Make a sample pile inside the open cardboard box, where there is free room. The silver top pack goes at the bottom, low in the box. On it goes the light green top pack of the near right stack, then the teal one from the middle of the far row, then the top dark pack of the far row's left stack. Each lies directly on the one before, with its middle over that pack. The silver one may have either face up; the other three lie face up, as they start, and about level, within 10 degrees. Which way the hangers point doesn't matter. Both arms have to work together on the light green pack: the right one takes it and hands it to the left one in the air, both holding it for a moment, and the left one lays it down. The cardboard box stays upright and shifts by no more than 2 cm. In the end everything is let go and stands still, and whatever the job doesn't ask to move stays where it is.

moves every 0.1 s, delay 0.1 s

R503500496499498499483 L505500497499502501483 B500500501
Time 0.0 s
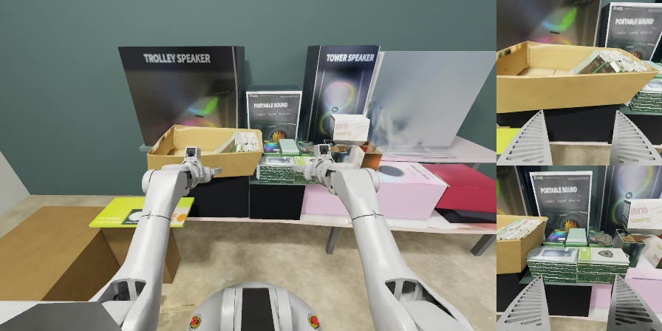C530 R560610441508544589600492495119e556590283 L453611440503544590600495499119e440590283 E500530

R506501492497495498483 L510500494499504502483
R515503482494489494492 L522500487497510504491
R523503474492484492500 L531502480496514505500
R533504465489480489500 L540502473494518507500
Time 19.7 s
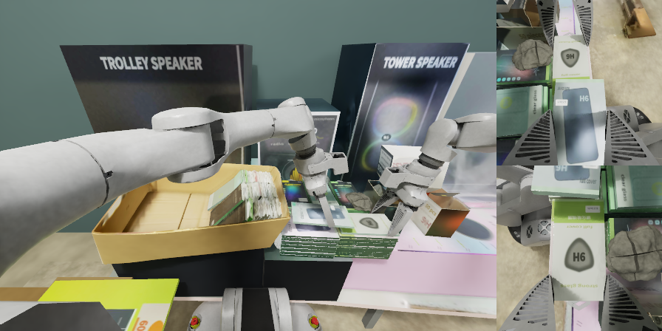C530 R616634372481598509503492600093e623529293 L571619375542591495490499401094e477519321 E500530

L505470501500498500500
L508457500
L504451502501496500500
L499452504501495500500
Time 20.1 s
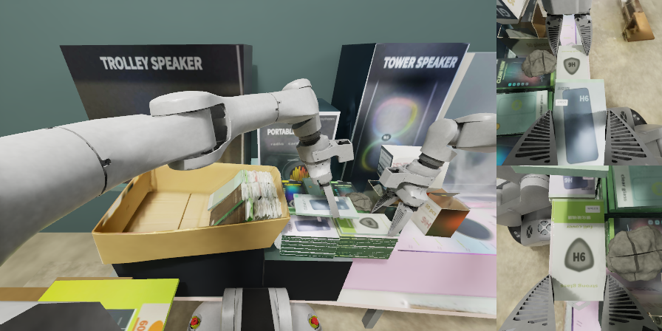C530 R616634372481598509503492600093e623529293 L572607375542591496492499400094e476514321 E500530

R499499495e502492498 L481466507501492500500e473479507
R499498490e505489493 L467478509500489500500
R499491489 L443492516501485501500
R499485492 L433498516500483500500
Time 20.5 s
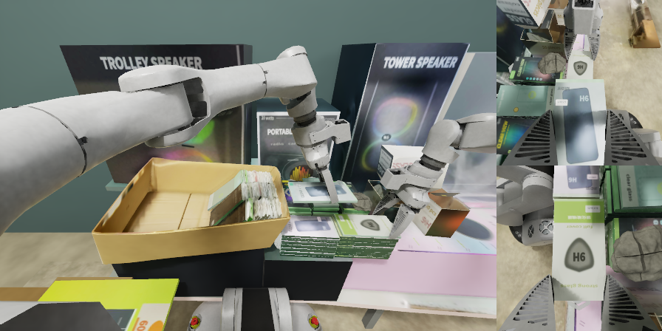C530 R616633369481598508502492600093e625526291 L562593378543590503507500400094e461509324 E500530

R499475495 L425506515499482501500
R498468498 L425507515499481501500
R499473501 L425507513500481501500
R500482501 L424505515500481501500
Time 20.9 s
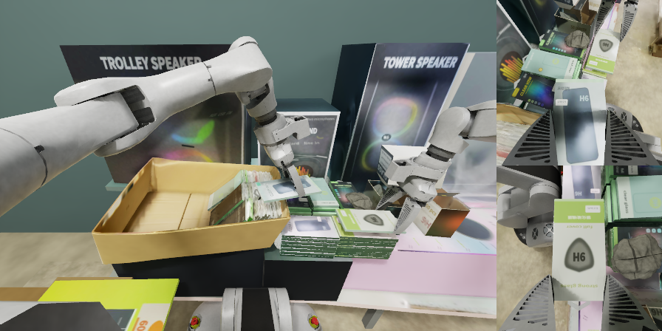C530 R615624367481598508502492600093e627522288 L538595383541590511529498404094e439512325 E500530

R501492500e500488501 L420501520501481501500e443484482
R501498500e499488503 L418500523502480501500
R498494508 L423501521502481500500
R497496506 L425503517501481500500
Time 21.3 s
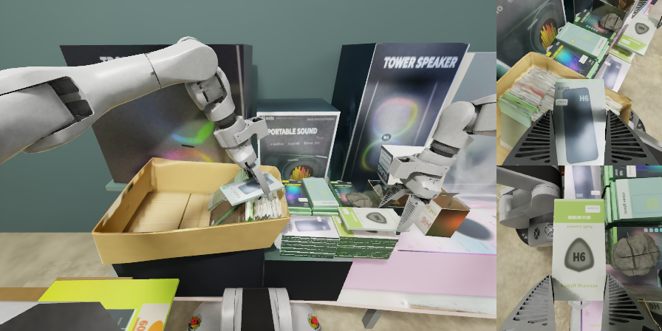C530 R615622367482598508503492600093e627519287 L504596390536590523555499416094e417508318 E500530

R498499502 L425512513500482500500e461501476
R498500501 L427518513500483501500
L431525513500485500500
Re498492503 L435533509500487500500
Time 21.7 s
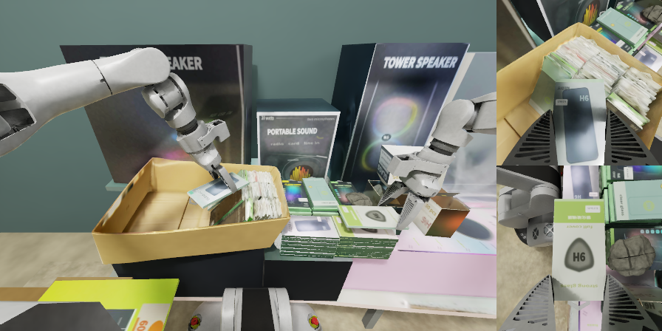C530 R615621367482598508503492600093e627518288 L476602395530591530572499431094e402510308 E500530

R498500501e498490504 L437544507500488500500
R498494506 L440549505500489500500e481510482
R498496504 L443551503499490501500e485510485
R498499502 L445543509501491501500
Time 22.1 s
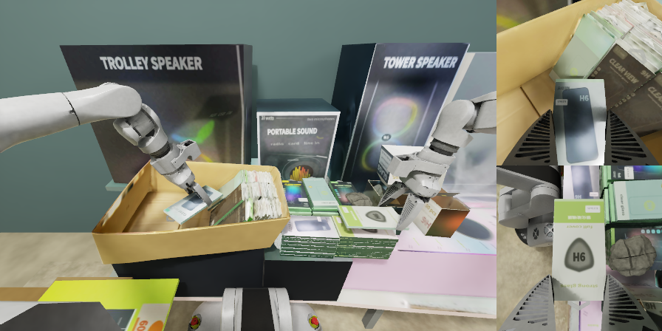C530 R615621367482598508503492600093e627516288 L455618396525591533581499441094e395515302 E500530

R498500501 L452543506500492500500
R498500501 L458543501499493500500
R498500501e498493504 L475540502500495500500
R498500501e498492504 L488540501
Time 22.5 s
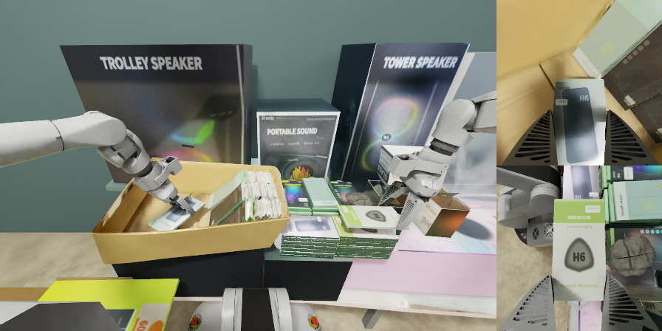C530 R615622367482598508503492600093e626516288 L438633398522591535586499449094e392520299 E500530

R498496505 L496530500
R498498504 L499521500
R498500502 L500511501500500501517
R498500501 L499505500500500501517
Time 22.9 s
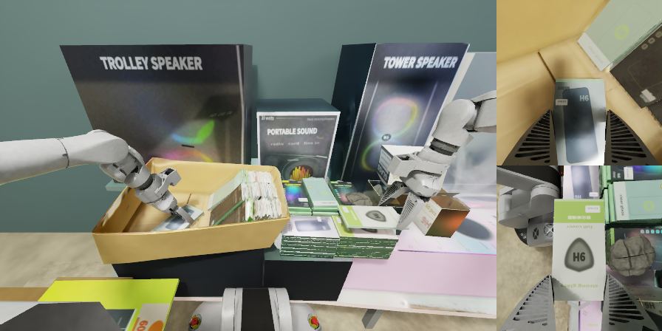C530 R615621367482598508502492600093e626514289 L436644398521591535587499451098e393524299 E500530

R498501501 L499502500500501500512
R498501500 L499502500
R498501500 L497502502
R498501500 L498501502
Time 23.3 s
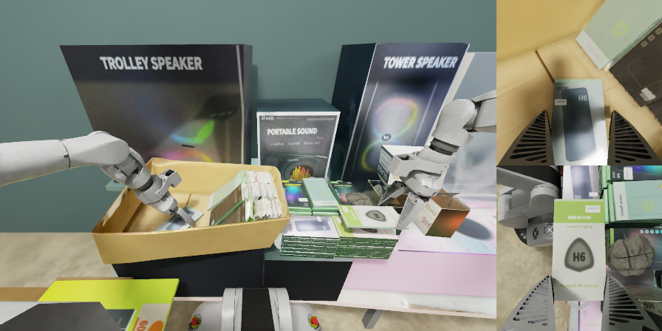C530 R615621367482598508502492600093e626514289 L436644398522591535587498450109e393524300 E500530

R498500501 L499501502
R498500501 L499501502
L499501502
L499501502
L499501502
L499501501
hold
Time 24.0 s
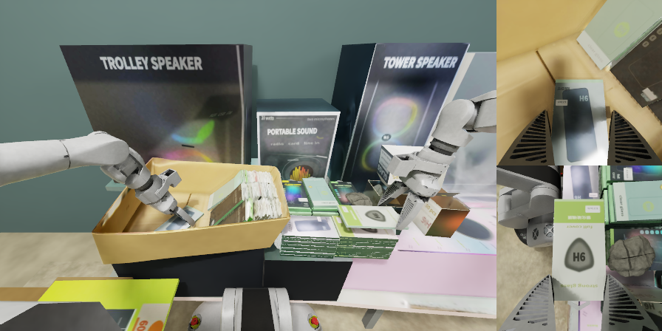C530 R615621367482598508503492600093e626513289 L436644398522591535587498450109e393524300 E500530

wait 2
R494497500 L500495500
R488494500 L500489500
R474485499 L501473499500501500500
R462478499 L504459499500502500500
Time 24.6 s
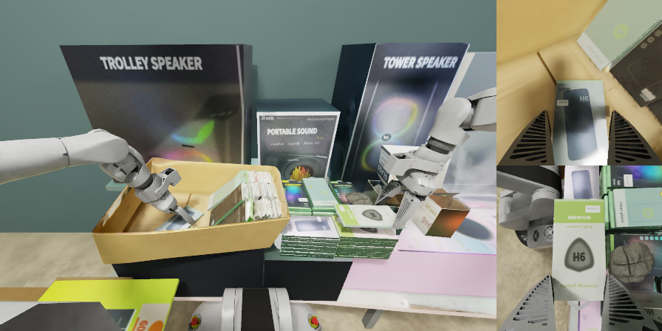C530 R609619367481598508502492600093e626511288 L436640398522591535586499449109e392522299 E500530

R448468500 L513446497501509500500
R441464500 L521439495501515499500
R435466500 L524436495501518499500
R434469501 L525437494501519500500
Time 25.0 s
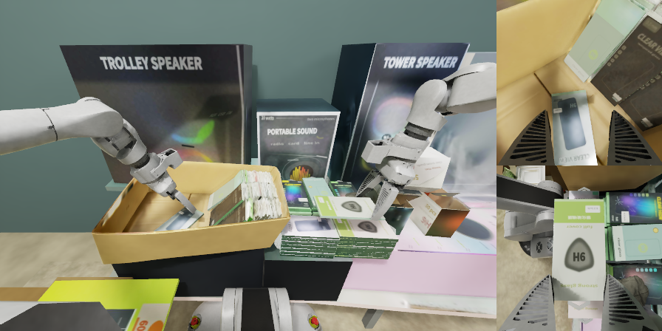C530 R585606366480598508503492600093e624503290 L444618395529591531575498434109e392513297 E500530

R433479499500499499500 L530438493501520500500
R432486499 L534439492501521500500
R431494498499498499500 L541446489501521500495
R431500497499498499500 L548452486502522499495
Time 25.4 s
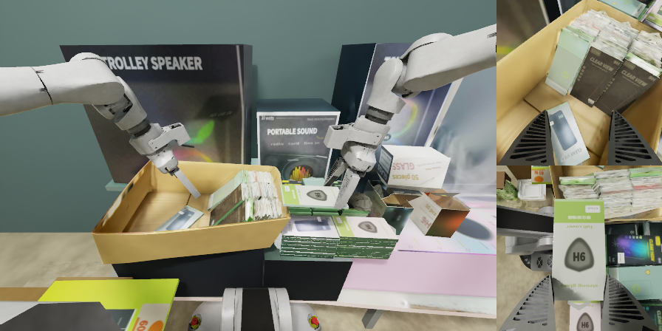C530 R559599367479597509502491600093e617495297 L455599391535591522556498417108e393504298 E500530

R433503497499498498500 L554466481501523499500
R436503496498498498500 L557475478501522500500
R448503497e468507528 L559484475501521500500
R458504499499499498500e474510522 L559489474501521500500
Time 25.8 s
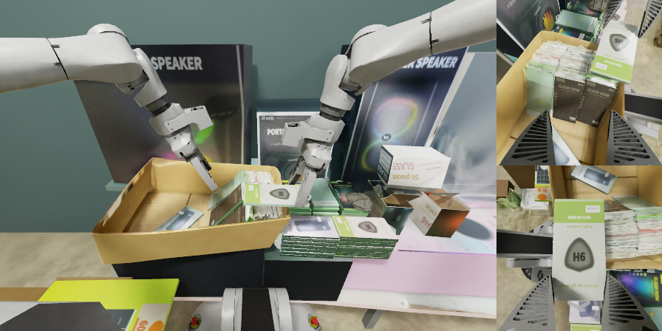C530 R528596367479597508498491600093e603493309 L480586381542590510526499403104e400497303 E500530

R475507498 L553495476500518500500
R485505498 L546497479500516501500
R494502500 L534508486500511500500
L525517492500506500500
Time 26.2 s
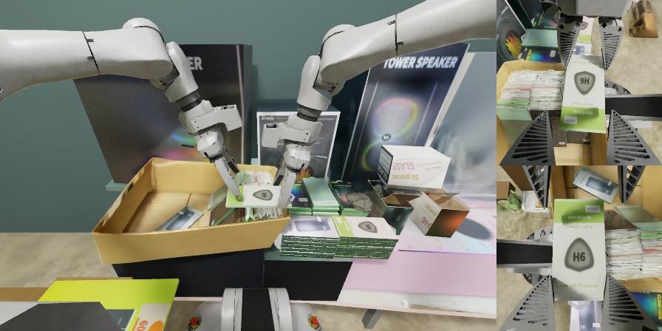C530 R521598366480598507498492600093e596495314 L498585372543590501504500400104e406495308 E500530

L514519496
L509515496
L504508497
L502503497
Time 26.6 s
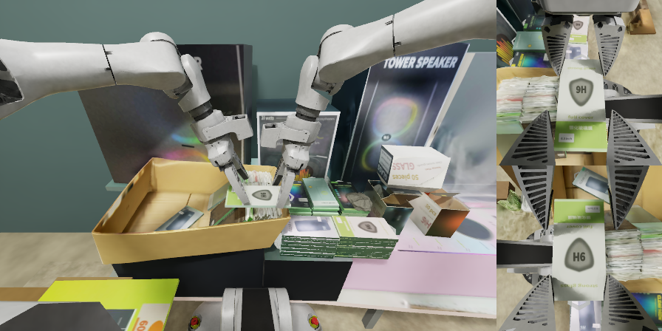C530 R521598366480598507498492600093e596495314 L502591372542591501502500400104e409497311 E500530

L501501497
L501501497
L501501498
L501501498
L501501498
L501501498
L501501498
L501500498
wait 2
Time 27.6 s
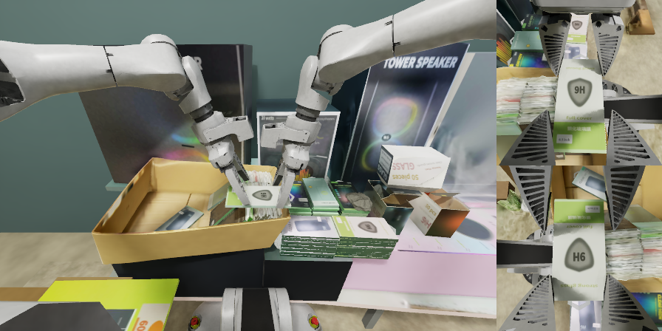C530 R521598366481598507498492600093e596495314 L502591371543590501502499400104e409498311 E500530

hold
L501506500500501500500
L503512500
L502514501
L500513502
L499508502
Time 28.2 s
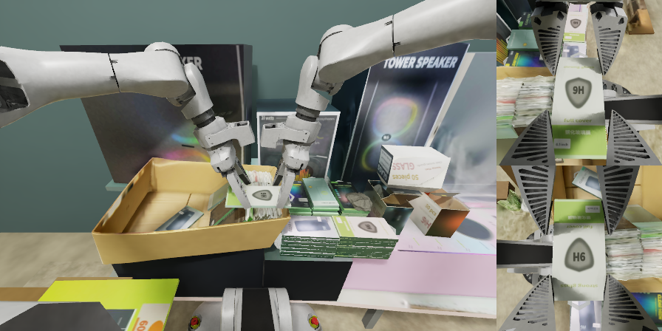C530 R521598366481598507498492600093e596495314 L503596371543590500501499400104e409499312 E500530

L499504502
L499501503
L499500503
L499500502
L499501502
L499501502
L499500502
L499500502
L499500502
L499500502
L499500502
hold
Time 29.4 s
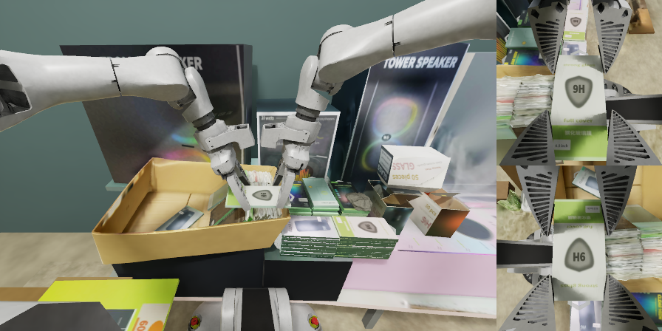C530 R521598366481598507498492600093e596495314 L503596371543590500502499400104e409500312 E500530

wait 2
L500500500500501500494
L500500500500501500494
L500500501500500500488
L500500500499500500488
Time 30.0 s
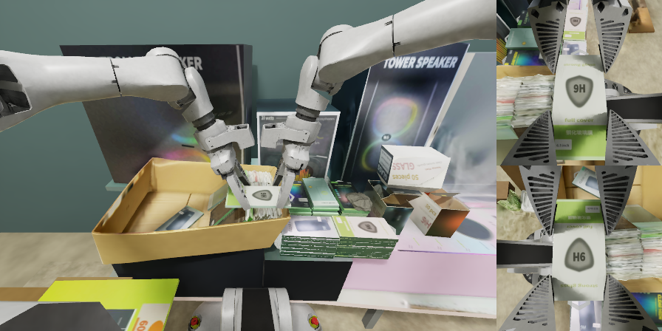C530 R521598366481598507498492600093e596495314 L503596371543591500501500400098e409500312 E500530

L500500500499500500494
L500500500500500500494
L500500500500500500494
L500500500500500500504
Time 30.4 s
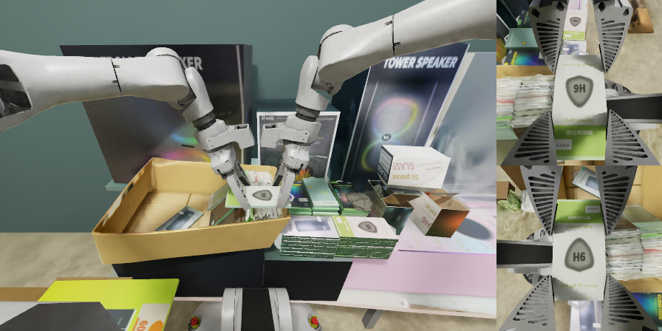C530 R521598366481598507498492600093e596495314 L503597371543590499501499400097e410500312 E500530

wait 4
R500500500500499500517
R500500500500499500517
R500500500500499500512
hold
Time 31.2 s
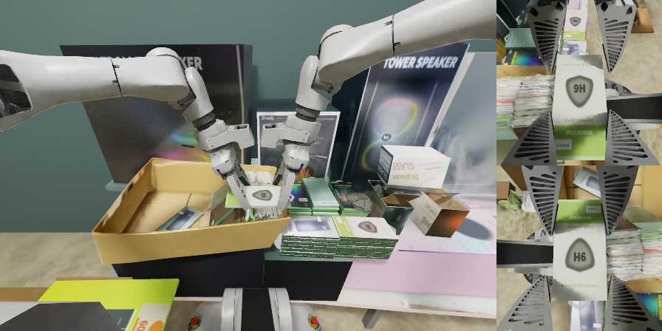C530 R521598366481598507498493600108e596495314 L503597371543590500501499400097e410500312 E500530

hold
hold
hold
R503496501
R506490501
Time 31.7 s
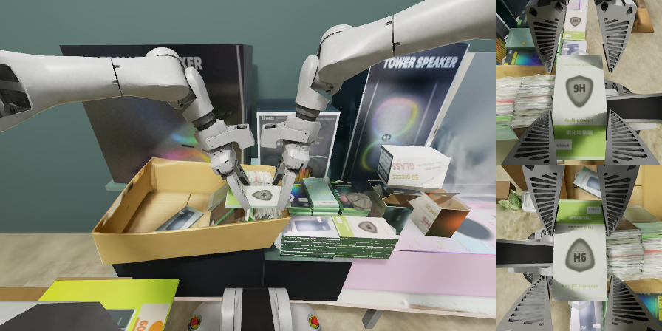C530 R521598366481598506497493600108e597494314 L503597371543590500501499400097e410500312 E500530

R512484505502503502494
R517481509503506503494
R521488516503512506495 L495500501500497500500
R523497522504518508500 L491500502500494500500
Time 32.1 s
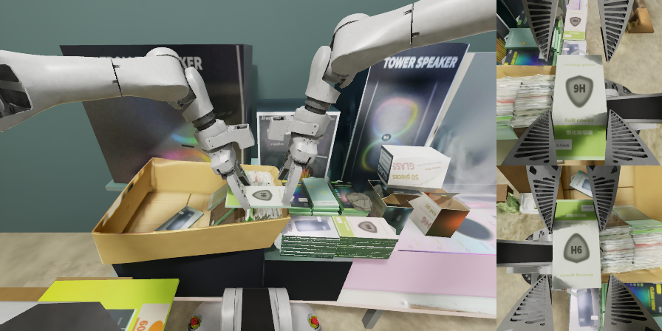C530 R525593368478597510503490599103e601494311 L503597371542591500501499400097e409500312 E500530

R530504528505523510500 L479500505500487500500
R533506531506526512500 L469501508499482500500
R535506533506527513500 L456503510499475501500
R535507532505527513500e531536475 L449504512499471501500
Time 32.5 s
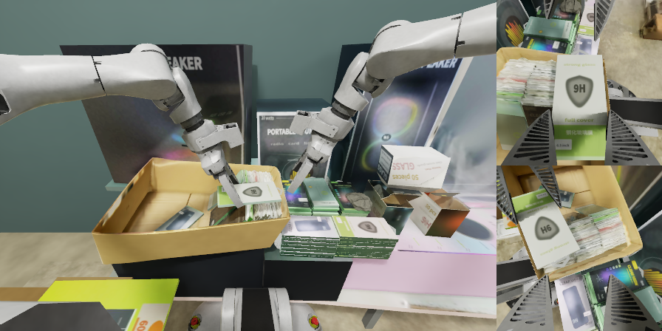C530 R536593384469590530540484590102e615503302 L492596376541591511526500403097e402502306 E500530

R535507531505527513500e527537475 L442512510499471501500
R538513528505527513500 L440518509498471501500
R537514529505527512500 L438529506498474501500
R533512531506527512500 L437537506498477501500
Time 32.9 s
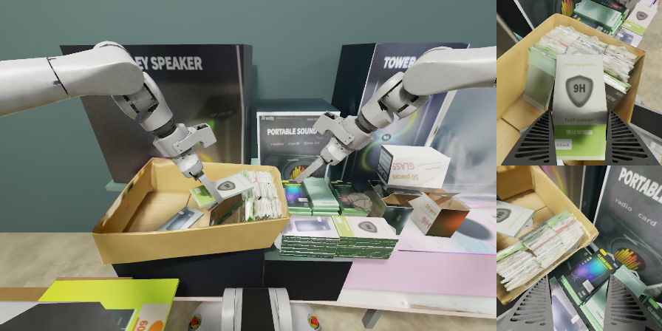C530 R549595399469581550573487567102e624515293 L468601382533591526561500421097e393507298 E500530

R532517529506528509500 L440545504498481500500
R531523527505529507500 L444547505499483500500e486512480
R528529523504529505500 L446549503499484500500e489511483
R526535521503529503500 L447544506500485499500
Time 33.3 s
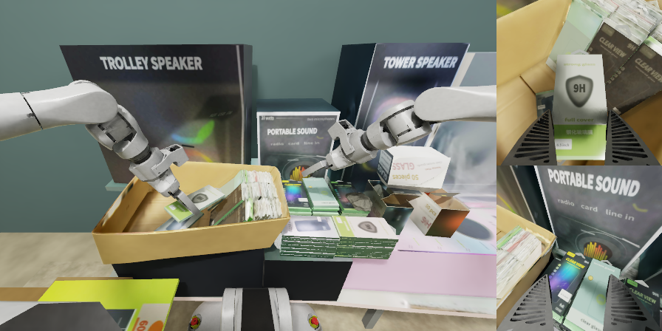C530 R561601412483574565593490536102e626522289 L448617384526592531577500436097e388513291 E500530

R521537517501525502500 L454542504500487499500
R517537514501522501500 L460540503500489500500
R511537510501515501500 L477538501500494500500
R503538506500508501500 L488539500
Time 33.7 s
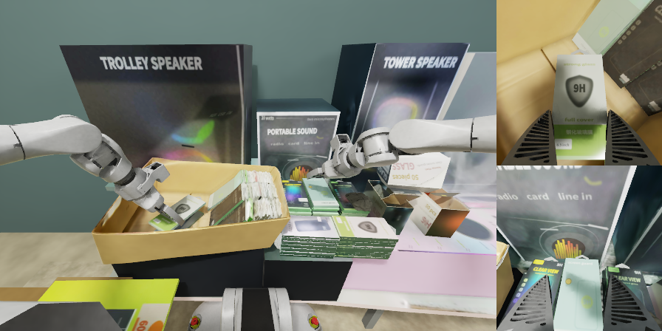C530 R570615422505571570600492501102e623529293 L430634387521591535586499449097e385518288 E500530

R502530502499504501500 L497530499
R500521499e496514502 L501520499
R500510498e499510500 L501509499500499500514
R502509496 L500504499500499500513
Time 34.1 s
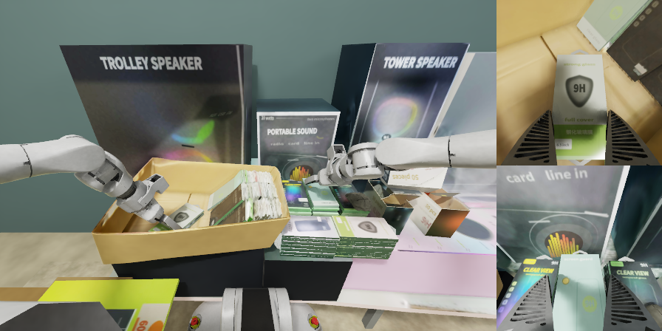C530 R570622423507571570600493497102e621534295 L429643387521591535587500450100e386521289 E500530

R503504497 L502501499500500500510
R502502499
R501501499
hold
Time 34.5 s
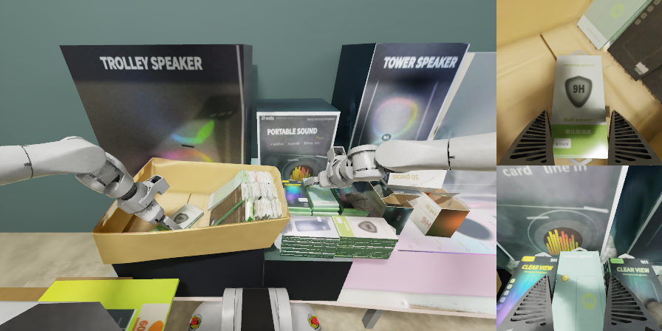C530 R570623423507571570600493497102e621535295 L429643386521591535587500450109e386521289 E500530

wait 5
R500507499
R500512499
R500513500
R500513500
R500508501
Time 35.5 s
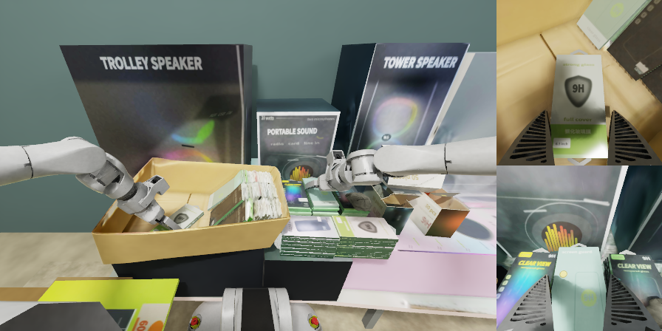C530 R571627422507572569600493497102e621536295 L429643386521591535587500450109e386521289 E500530

R500504501
hold
hold
hold
hold
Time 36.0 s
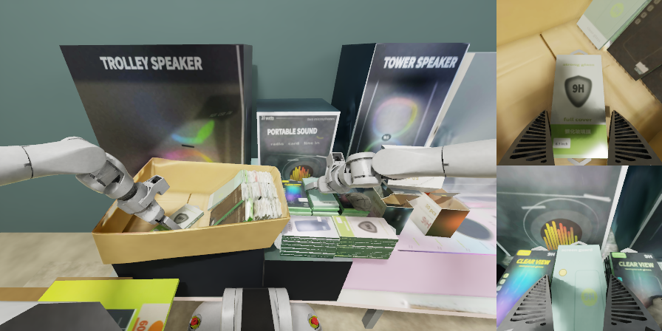C530 R571628422507572569600493497102e620537296 L429643386521591535587500450109e386521289 E500530

hold
hold
R500500500500500499494 L500494500
R500500500500500499494 L500488500
R500500500500500500488 L498472500
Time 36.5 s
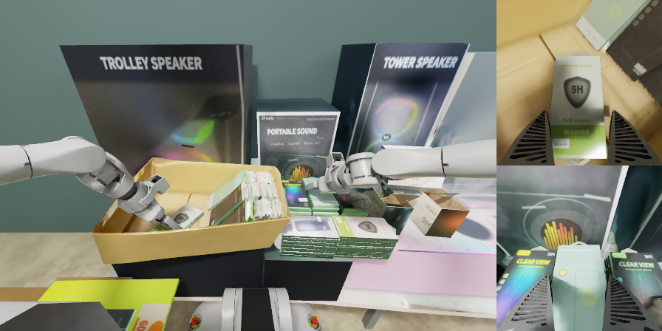C530 R571629423508571570600492497097e620537296 L430641386521591535587499450109e385520288 E500530

R500500500500500500488 L497459500
R500499500500500500494 L496443502
R500500500500500500494 L497434501
R500494500500500500494 L494430502
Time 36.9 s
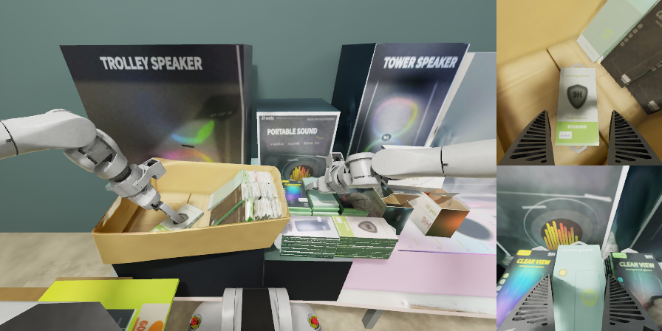C530 R570629423507571570600492497096e620536296 L430621386521591535587499450109e384513285 E500530

R500489500500500500504 L491430502
R500479497 L478441504
R498471495 L466452507499499500500
R498474496 L447467510
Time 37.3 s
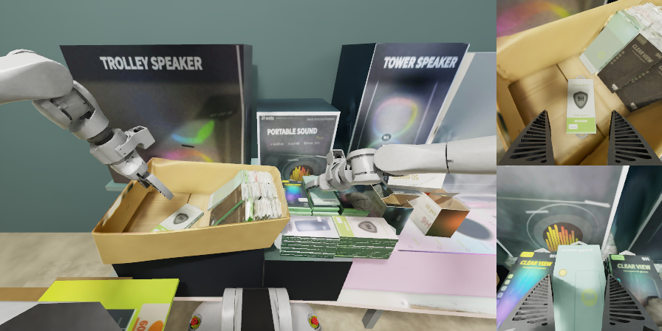C530 R570623421507571570600492497096e621535295 L422598387521591535586499449109e384506282 E500530

R498482497 L438477511499499501500
R499491498 L436483512
R500495500 L439485514500499501500
R500497500 L449489512
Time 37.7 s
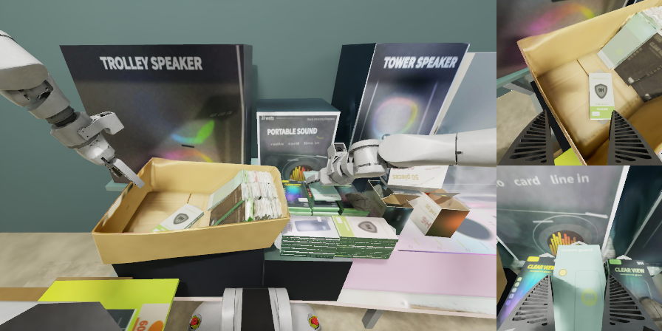C530 R570619421507571570600492498096e622533294 L397592391520592533587499450109e384502282 E500530

R500498500 L460490510
R500498500 L472494506
R500498500 L482496504499500501500
R500498500 L491499502e504495506
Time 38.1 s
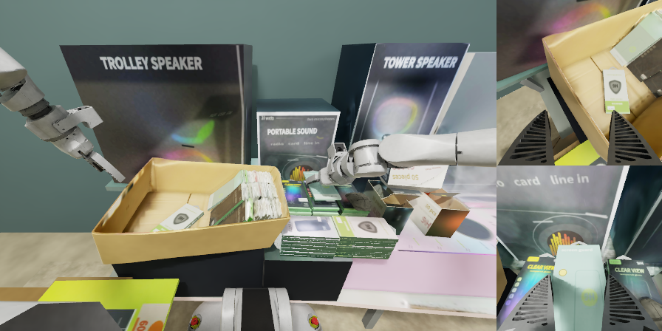C530 R570619421507571570600492497096e623533294 L386589393520593532587499450109e386501285 E500530

R500498500 L496499502
L499497502
hold
hold
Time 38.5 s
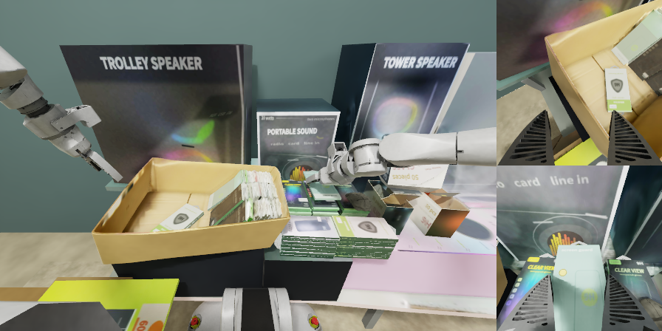C530 R570618421507571570600492497096e623532294 L385589394519593532587499450109e387500286 E500530

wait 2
R496495498
R493489497500498500500
R483476494500494500500
R476465491500492500500
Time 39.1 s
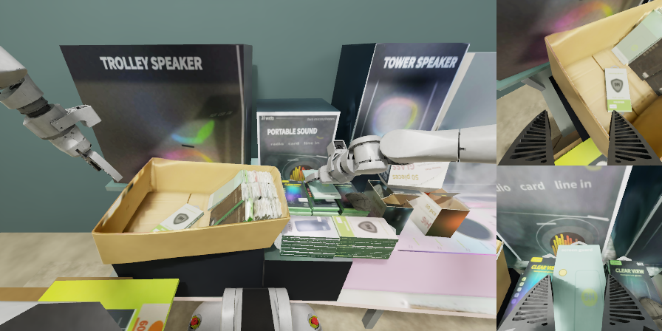C530 R567614419505572569600492501096e623530293 L385589394519593532587499450109e387500286 E500530

R464456488501489500500
R457453486501486500500
R445466485500484500500
R437480487500483500500
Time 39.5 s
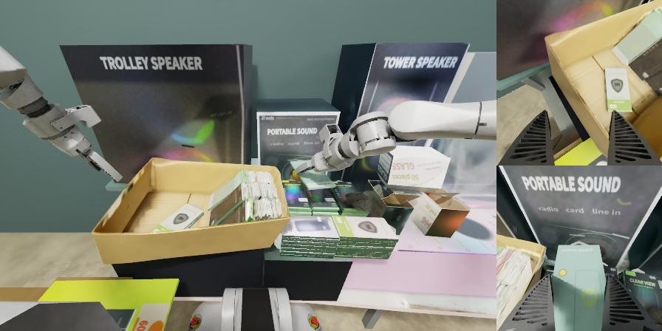C530 R550598413493571570598492518096e623526294 L385589394519593532587499450109e387500286 E500530

R429493486500483500500e487503519
R428499486500483500500e484507522
R429512482499482499500
R429509484499482499500
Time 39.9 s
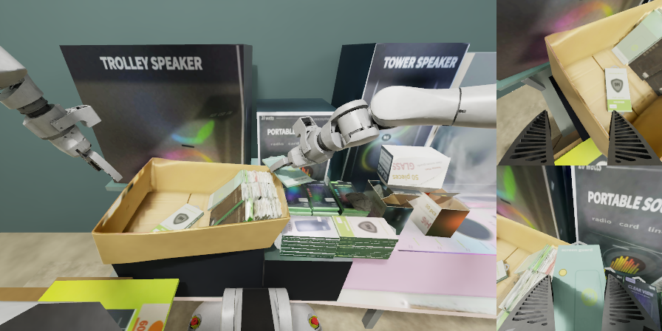C530 R522596406476571566591492541096e617524302 L385589394519593532587499450109e387500286 E500530

R428504486500482500500
R427504486500482500500
R428506485500483500500e467509527
R428506486500483499500e463512526
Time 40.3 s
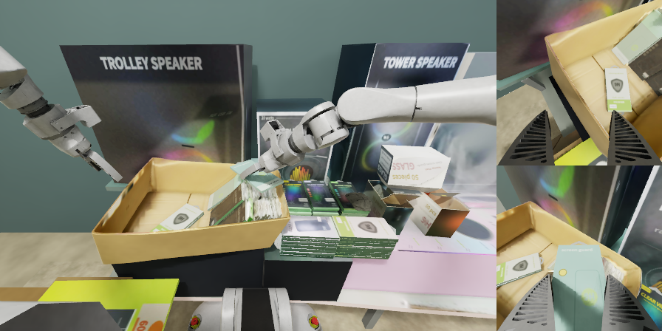C530 R493595401461570559579492561096e606525312 L385589394519593532587499450109e387500286 E500530

R429518483499484499500
R429523484499485499500
R430529486499488500500
R433535487499490499500
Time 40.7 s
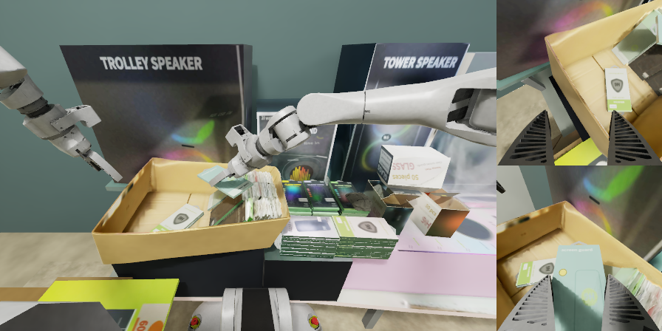C530 R467601395451571550565492575096e590531320 L385589394519593532587499450109e387500286 E500530

R435542487499492500500e448533510
R436544489500493500500e446537504
R440551485498494500500
R441549485498494499500
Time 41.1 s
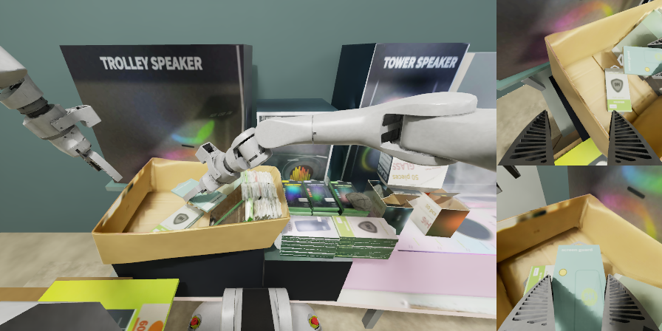C530 R446615392447572546559492580096e572539323 L385589394519593532587499450109e387500286 E500530

R449542489500495500500
R455536490500495500500
R473537492500497500500
R486537495e480527486
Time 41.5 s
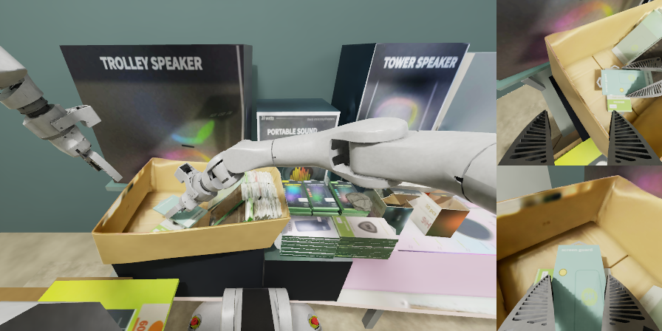C530 R428632389445573542554492584096e553549320 L385589394519593532587499450109e387500286 E500530

R495529496e489522488
R497522495
R497510497499499501515
R498505498500499501515
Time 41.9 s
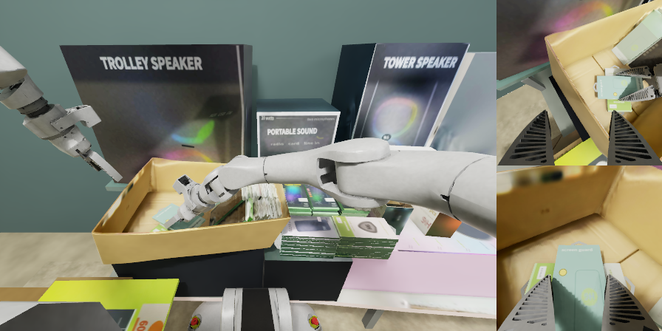C530 R427640388445573541553493584099e549555317 L385589394519593532587499450109e387500286 E500530

R498502499501500500510
R499502499
R499502498
R499503498
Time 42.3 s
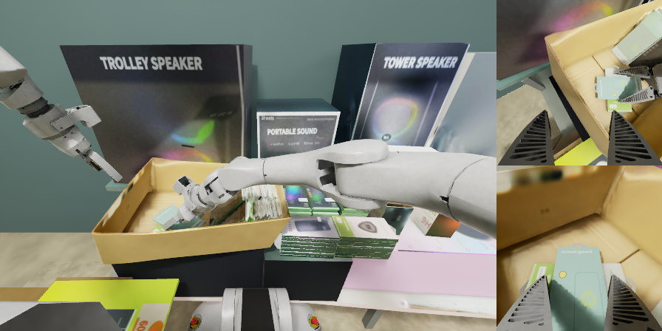C530 R427640389445572542554492584109e549555317 L385589394519593532587499450109e387500286 E500530

R499503498
R499503498
R500502498
R500502498
R500503499
R500502499
R500502499
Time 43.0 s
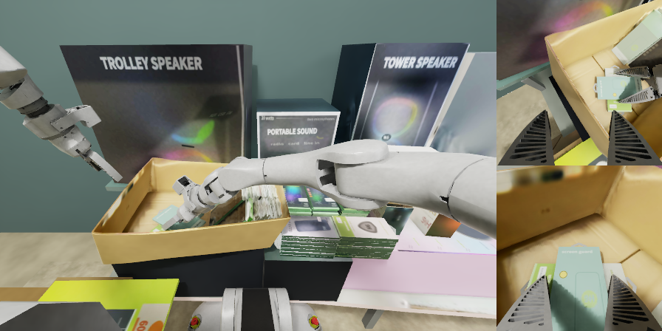C530 R427640389445572542554492584109e549555317 L385589394519593532587499450109e387500286 E500530

R499502498
R500502499
R500502499
R500502499
R500502499
R500502499
R500502499
R500502499
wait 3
